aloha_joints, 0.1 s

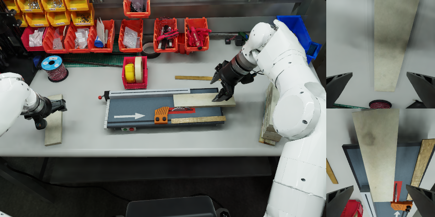R joints 30 -69 -70 -43 -92 5 -77, 575 -189 121, 9 44 -89, -99 10 -5, 80. L joints -44 -35 60 -76 38 -48 -23, 558 435 76, 40 6 -92, -20 98 -2, 81. Camera -19 0 874, 57 0 -82, -5 -100 -4
[-0.764, -0.603, 1.045, -1.330, 0.668, -0.841, -0.394, 1.00, 0.523, -1.197, -1.230, -0.748, -1.602, 0.081, -1.336, 0.99]

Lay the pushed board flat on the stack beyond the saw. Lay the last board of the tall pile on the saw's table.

[-0.777, -0.603, 1.084, -1.323, 0.717, -0.842, -0.329, 0.99, 0.491, -1.216, -1.218, -0.694, -1.601, 0.107, -1.370, 1.00]
